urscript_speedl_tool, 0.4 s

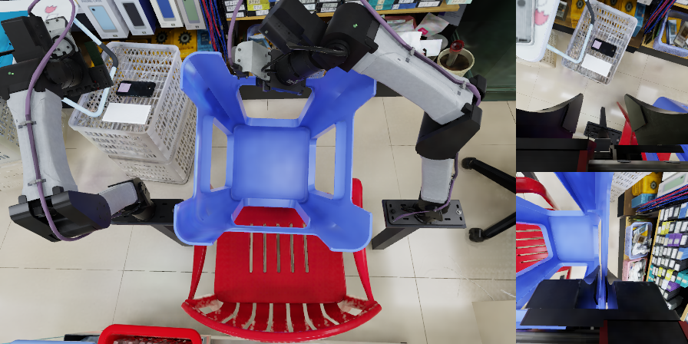R 11 531 461, -51 78 37, 7 -39 92, 8. L -459 550 514, -20 65 73, 97 1 26, 86. Camera 1281, -6 90 42, 100 7 0

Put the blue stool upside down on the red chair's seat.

speedl(in_tool([-0.072, 0.030, 0.079, 0.33, -0.06, 0.34]), a=5) # right
rq_move(255) # right
speedl(in_tool([0.000, 0.000, 0.000, 0.00, 0.00, 0.00]), a=5) # left
rq_move(0) # left
